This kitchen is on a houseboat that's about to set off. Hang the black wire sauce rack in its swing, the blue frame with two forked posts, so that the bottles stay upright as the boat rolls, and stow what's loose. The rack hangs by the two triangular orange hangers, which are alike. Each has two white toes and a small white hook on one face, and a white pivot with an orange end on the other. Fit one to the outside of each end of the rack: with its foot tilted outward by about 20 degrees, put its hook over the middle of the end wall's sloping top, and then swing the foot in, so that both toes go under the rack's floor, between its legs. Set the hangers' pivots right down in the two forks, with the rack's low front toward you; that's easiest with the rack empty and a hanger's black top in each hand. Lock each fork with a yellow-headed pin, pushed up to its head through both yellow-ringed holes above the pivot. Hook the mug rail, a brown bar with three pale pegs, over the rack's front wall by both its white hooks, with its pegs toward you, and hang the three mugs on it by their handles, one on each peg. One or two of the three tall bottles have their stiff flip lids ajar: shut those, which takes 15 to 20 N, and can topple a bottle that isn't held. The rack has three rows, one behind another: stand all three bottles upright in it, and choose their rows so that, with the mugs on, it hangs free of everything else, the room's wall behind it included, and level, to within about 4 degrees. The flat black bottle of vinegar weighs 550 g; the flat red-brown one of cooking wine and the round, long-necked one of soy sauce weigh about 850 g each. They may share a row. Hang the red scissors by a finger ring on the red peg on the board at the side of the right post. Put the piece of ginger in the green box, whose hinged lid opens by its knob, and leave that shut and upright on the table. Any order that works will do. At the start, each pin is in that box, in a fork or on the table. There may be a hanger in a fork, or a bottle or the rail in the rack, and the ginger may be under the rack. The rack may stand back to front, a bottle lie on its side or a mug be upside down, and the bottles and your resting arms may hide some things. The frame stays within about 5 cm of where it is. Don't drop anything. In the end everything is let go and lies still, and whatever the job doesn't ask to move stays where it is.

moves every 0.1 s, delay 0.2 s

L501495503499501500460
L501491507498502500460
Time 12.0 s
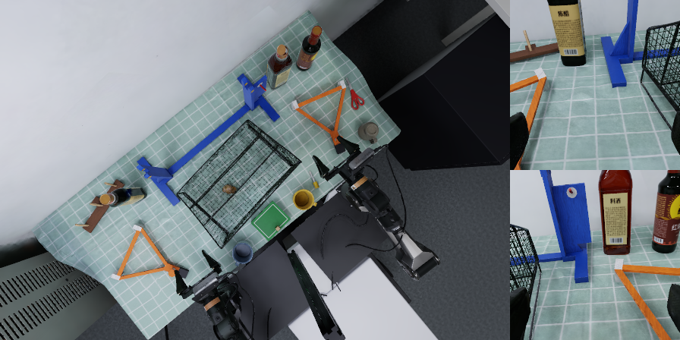C588 R555737279440526576578500562100 L449739184445533577583508556100

L501479515497504499460
L500468522496506499474
L501469523496506499486
L502476520496506499500
L506489513495505497500
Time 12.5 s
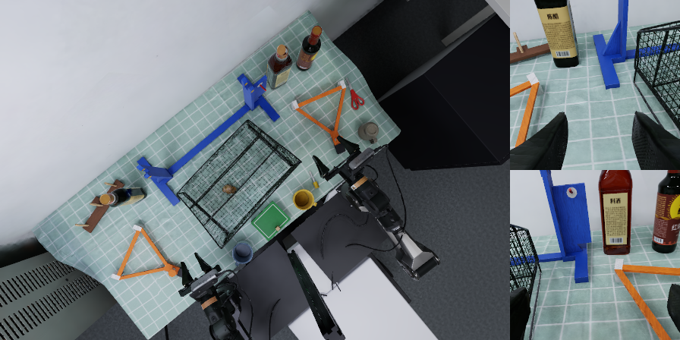C588 R555737279440526576578500562100 L449734188450539577586510551042

L508498508494505496500
L506500505495503497500
L502498504496501499500
L499490507500500501500
L498483509503500502500
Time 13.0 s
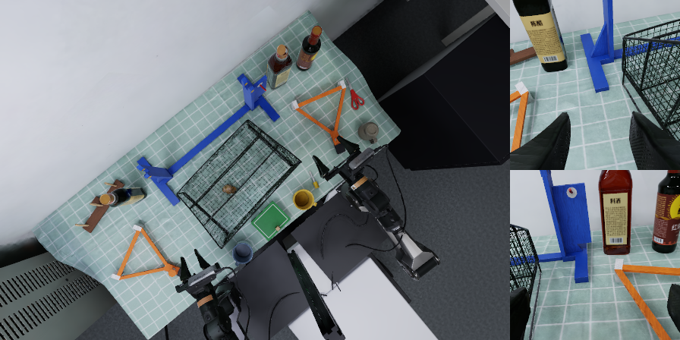C588 R555737279440526576578500562100 L450730191456545577589511545040

L499482511
L500482512502501501500
L500476516500502501500
L498470519499502501500
L498457528497505501500
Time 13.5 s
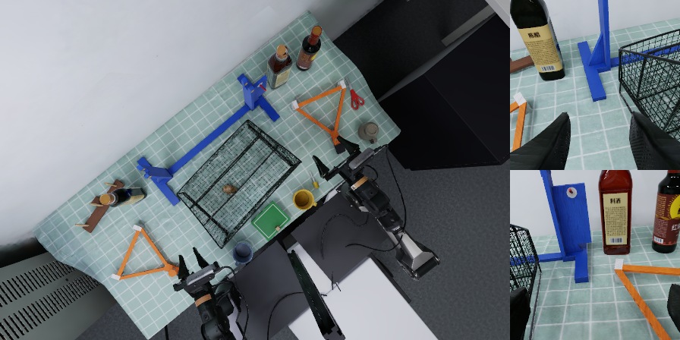C588 R555737279440526576578500562100 L449725195458544579590511542040

L499449535494507500500
L501444541492510499500
L502443543490512498500
L504446543490513498500
L505448542490513497500
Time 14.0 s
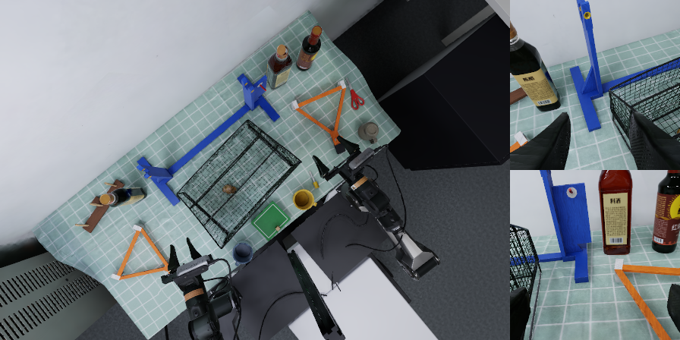C588 R555737279440526576578500562100 L448706207464549580593514534040

L508459538490514497500
L512468535490515497500
L524496531492522496500
L535519528493528495500
L546541527495534494500
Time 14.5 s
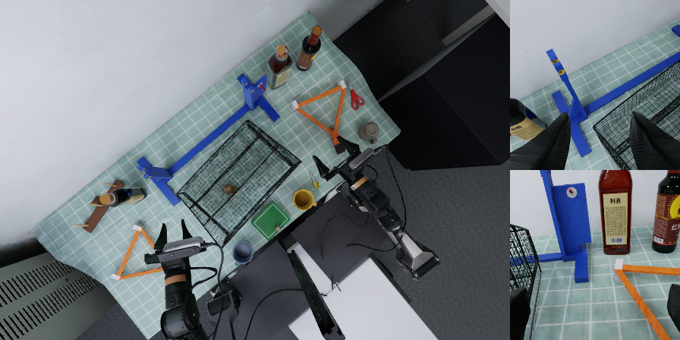C588 R555737279440526576578500562100 L449687223480559578598515513040

L551549525497536494500
L553554524497537493500
L553554524498537493500
L552551523499536493500
L553550521499536493500
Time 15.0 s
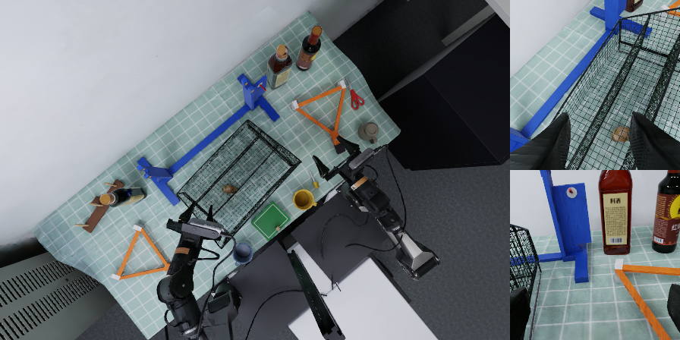C588 R555737279440526576578500562100 L464703233521565573594507467040

L543538515500529494500
L534528510500522495500
L522514504500513496500
L514507501499507497500
L509502499499503497500
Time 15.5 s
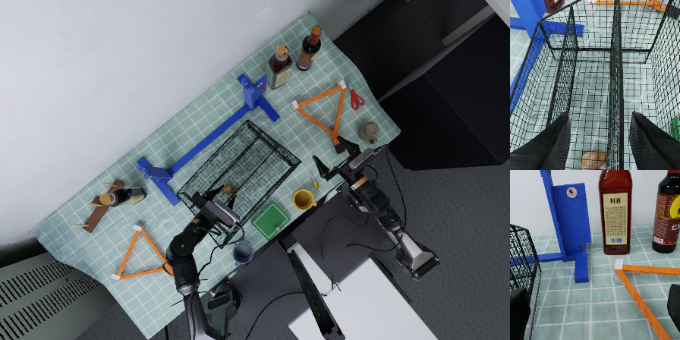C588 R555737279440526576578500562100 L478720242550564559575502434040

L507501499499502497500
L506501499499502497500
L506501499499502497500
L505501499
L504500499
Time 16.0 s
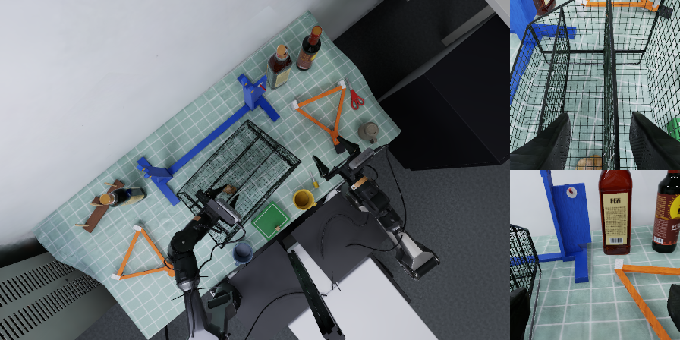C588 R555737279440526576578500562100 L479721242553563557573501432040

L502500499
hold
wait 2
L504504502
L509507504
L514513509
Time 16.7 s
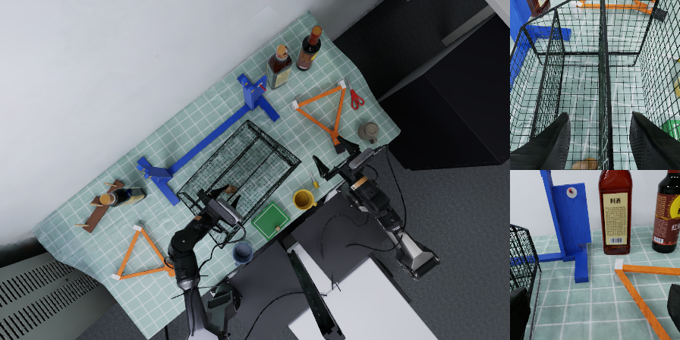C588 R555737279440526576578500562100 L481722242555562556572499430040

L516517514
L513517516
L510514516
L504509512
L501505508
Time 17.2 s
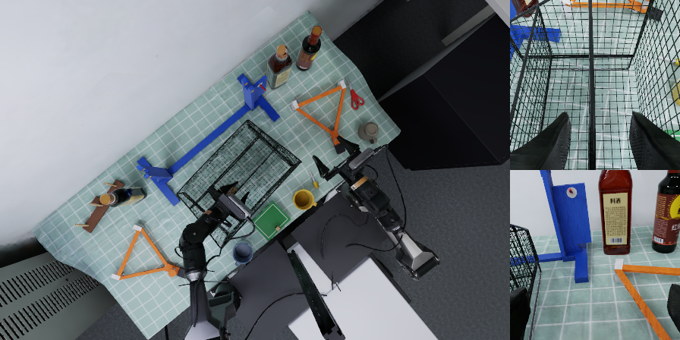C588 R555737279440526576578500562100 L488728246556563555571498430040

L498501505
L498500503
L497500503501499501460
L497500503501499501460
L498500502501499501475
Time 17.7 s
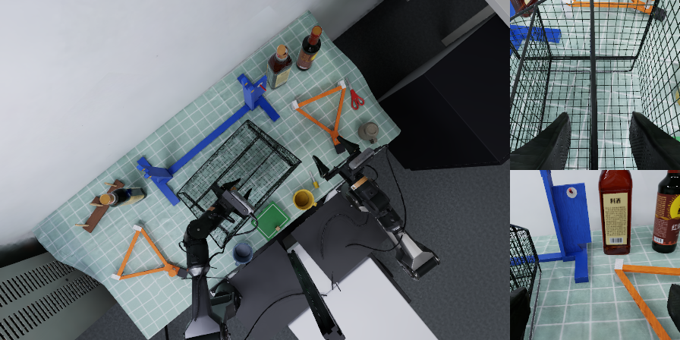C588 R555737279440526576578500562100 L489729247556562555571498430032

L500500500500500501495
L500500500
hold
hold
hold
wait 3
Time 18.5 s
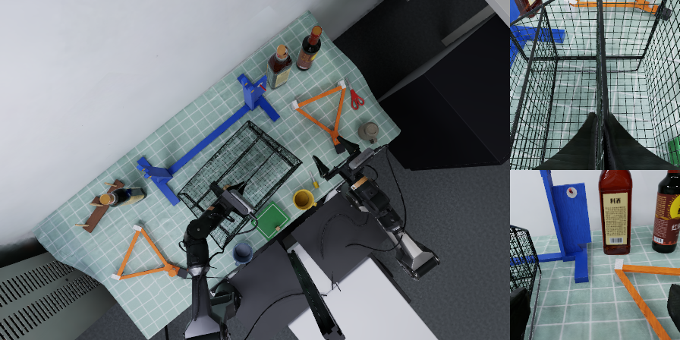C588 R555737279440526576578500562100 L488729248554563556572500430002

hold
hold
L500497500
L500495500
L500487500
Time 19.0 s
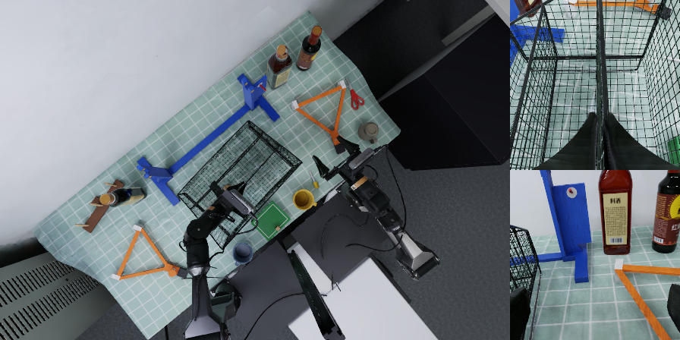C588 R555737279440526576578500562100 L488729247554563556572500430002

L500480500
L500468500
L501458500
L502455500503501498498
L502454500506501499498
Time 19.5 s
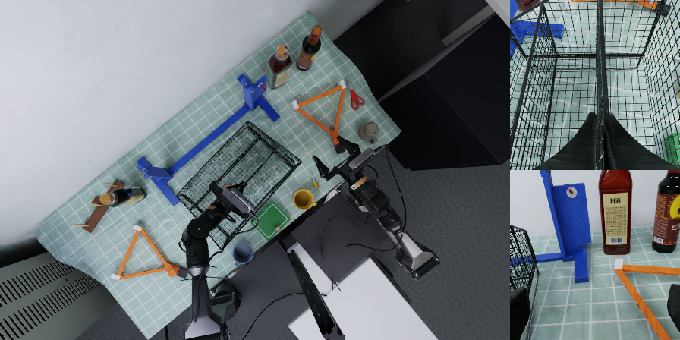C588 R555737279440526576578500562100 L488727247553566553572498430002

L501461501507501499498
L501468502508500499498
L501473503508500499498
L500475503508500499498
L500475503508500500498
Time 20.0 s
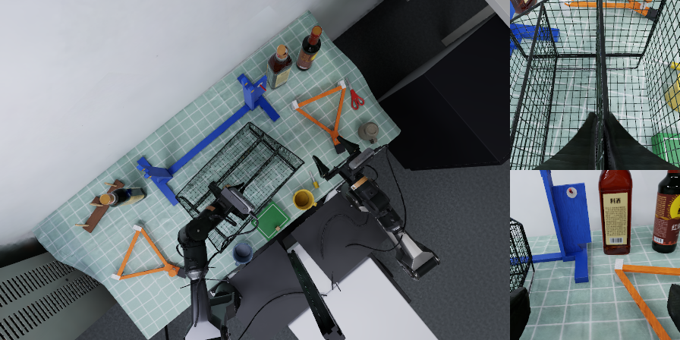C588 R555737279440526576578500562100 L488721247555567550571495430002

L500475503508500500498
L500478504507500499498
L500485503505500499498
L500493502503500499498
L500498501
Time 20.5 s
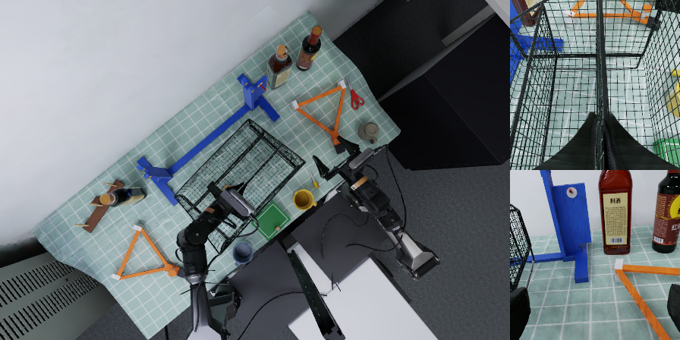C588 R555737279440526576578500562100 L489716247555564554571498430002

hold
hold
hold
L500500502500496500498
L499499504500492500498
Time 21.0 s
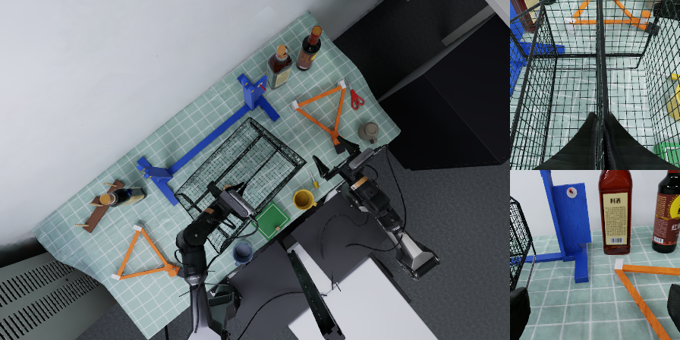C588 R555737279440526576578500562100 L489715247555563555571499429002

L496500509500484500498
L494503513499477500498
L491506515499472500498
L489506516499470501498
L488504516500471501498
L488500517502473501498
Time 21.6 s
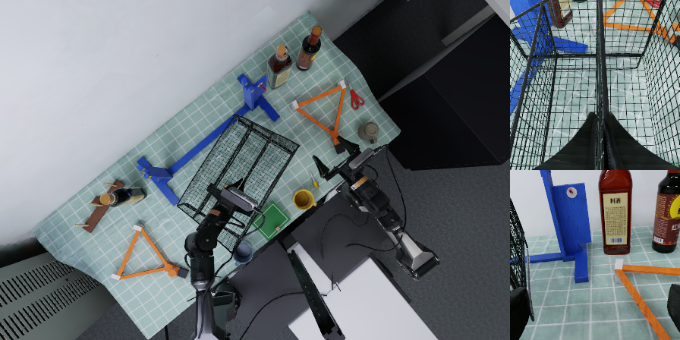C588 R555737279440526576578500562100 L489715250541563565586497448002

L489497516503476502498
L490495516504479502498
L491493517505481502498
L493491519506482502498
L494490522507482502498
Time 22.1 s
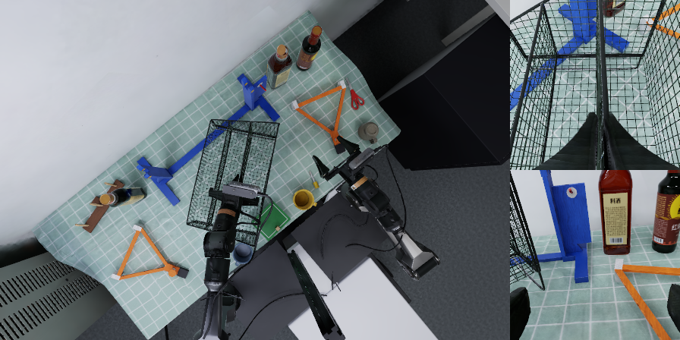C588 R555737279440526576578500562100 L487718253516568572598496483002

L495490522507482502498
L493490524506480503498
L492491523505478503498
L490492524505476503498
L488493524505474504498
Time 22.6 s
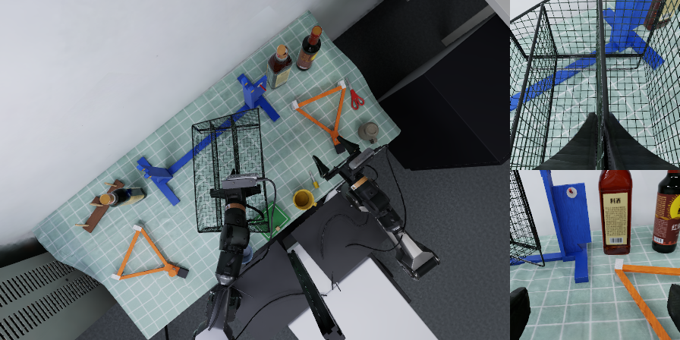C588 R555738279440526576578500562100 L485717258495567574599496510002

L487494524505473504498
L486494523505473504498
L487495519504476505498
L488496516504480506498
L492501512503488506498
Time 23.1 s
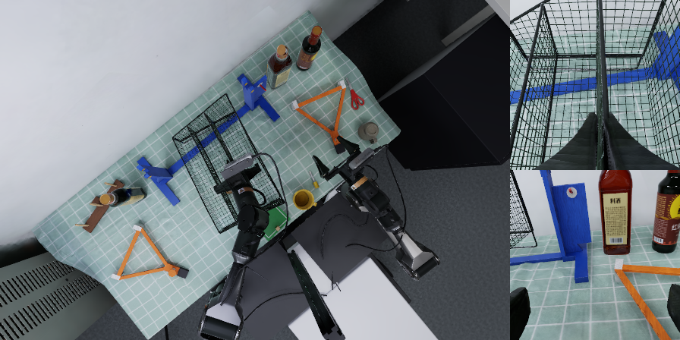C588 R555738279440526576578500562100 L482717265467567567588496548002

L494506509503494507498
L497513508503499507498
L498519507503501507498
L498521507503502507498
L500520507502504507498
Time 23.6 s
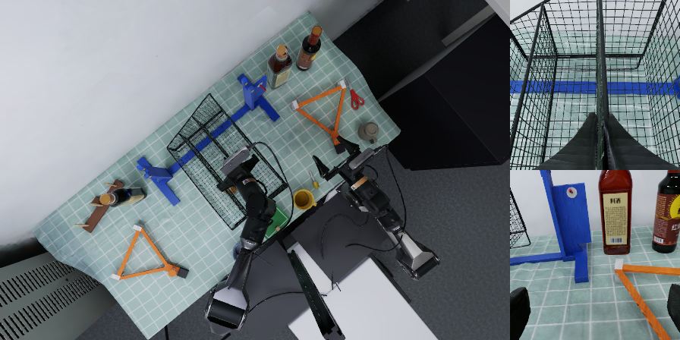C588 R555738279440526576578500562100 L481721268456567560578495562002

L501514508502504507498
L501511508502504506498
L501510507502503505498
L501510506502503505498
L502509505501503504498
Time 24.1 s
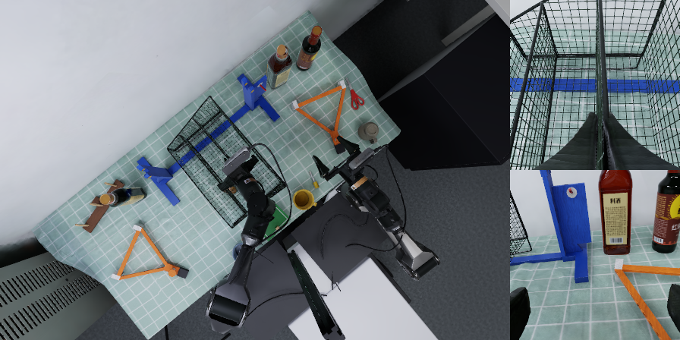C588 R555738279440526576578500562100 L480727268454565561578497562002

L502508505501503504498
L502507505500503504498
L502507505500503504498
L502507505501503504498
L502507504501503503498
L501506504500503503498
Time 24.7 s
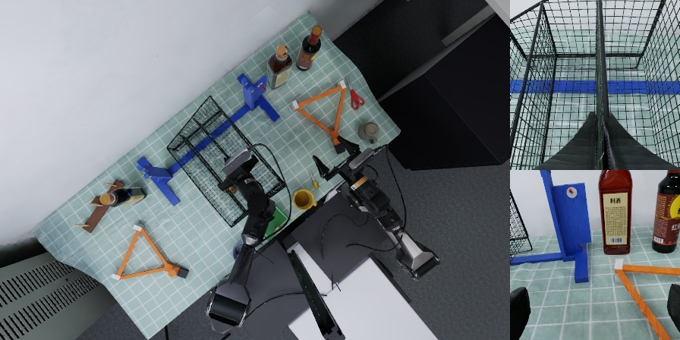C588 R555738279440526576578500562100 L480728268454564562578497562002

L501505503
L500504501
L500503500
L500503499
L501502499
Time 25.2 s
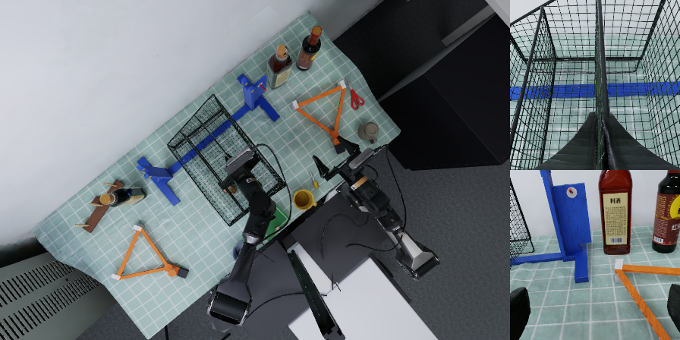C588 R555738279440526576578500562100 L480729269454562564580499560002

R504498503496502498460 L501504499499499499532
R508496507492505496460 L501506499499499499532
R493483502485497494460 L499506498498499500522
R477470496481489492473 L496504496497498501500
R460461493481485490485 L496502494497498502500
